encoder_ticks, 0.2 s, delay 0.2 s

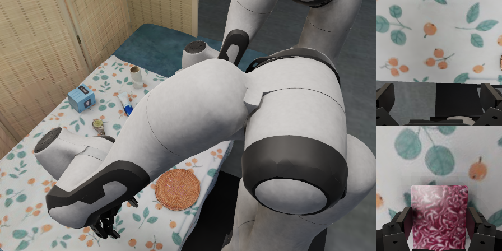R joints 19 1 -13 -165 -1 165 -8, 348 -212 43, -1 -1 -100, -50 -87 1, 52. L joints 21 -8 -13 -147 2 116 -38, 335 307 158, -38 1 -93, 0 -100 -1, 85. Camera 69 491 926, 25 -56 -79, -92 -40 0
2268,2057,1903,176,2033,3925,1962,52,2287,1953,1899,379,2070,3373,1615,85

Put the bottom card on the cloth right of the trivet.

2336,1999,1966,139,2030,3909,1944,42,2287,1953,1899,379,2070,3373,1615,85
